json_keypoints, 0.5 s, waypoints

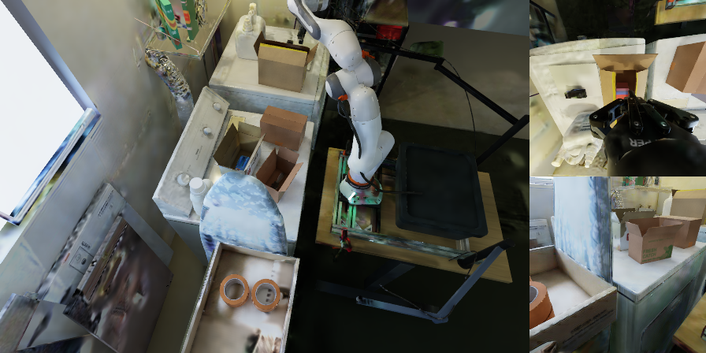R 421 -537 359, 5 -5 -100, 9 100 -4, 0. Camera 277 834 1257, 13 -50 -85, -97 -24 -1
{"arm": {"points": [415.5, -532.0, 478.8, 420.2, -547.4, 359.5, 421.9, -527.5, 358.6]}}

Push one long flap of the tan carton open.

{"arm": {"points": [430.0, -534.9, 480.3, 435.8, -552.1, 361.2, 437.1, -531.8, 360.1]}}
